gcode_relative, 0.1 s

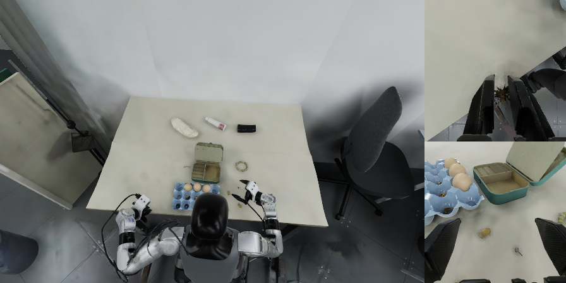R 290 -119 73, 45 84 -31, 88 -47 0, 82. L 165 316 26, 49 -33 -81, -55 -83 1, 14. Camera -145 -5 1119, 56 3 -83, 7 -100 1

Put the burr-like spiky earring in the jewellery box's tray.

T2 G91 G1 X4.6 Y-6.5 Z16.1 A0.0 B0.0 C-0.2 S8.0
